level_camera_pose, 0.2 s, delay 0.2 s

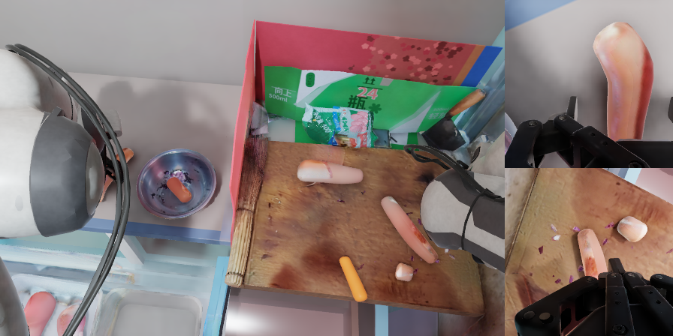R 360 710 276, 0 100 -1, -95 0 -31, 0. L -366 854 495, 1 100 -2, -88 1 47, 87. Camera 882, 0 85 52, 100 0 0
R590678319500600499405500469000 L408714374501600498412501547087

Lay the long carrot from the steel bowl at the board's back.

L408715375500600500412500547087
